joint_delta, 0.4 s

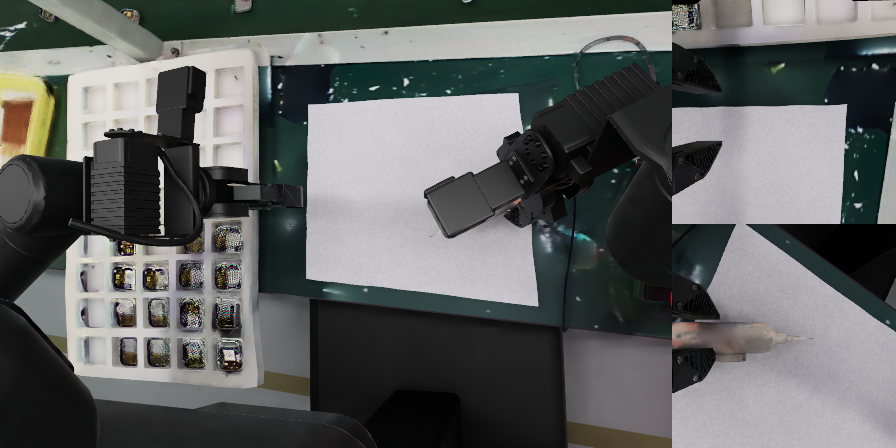R joints 2 -64 33 -134 25 23 75, 238 -187 49, -12 24 -96, 88 47 1, 27. L joints -12 48 -42 -133 132 32 89, 236 94 86, 7 -19 -98, 1 -98 19, 47. Camera 154 -194 717, 7 32 -95, 2 -95 -32

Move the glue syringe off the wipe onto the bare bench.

R510383476580456231448473 L500500500500500500500499
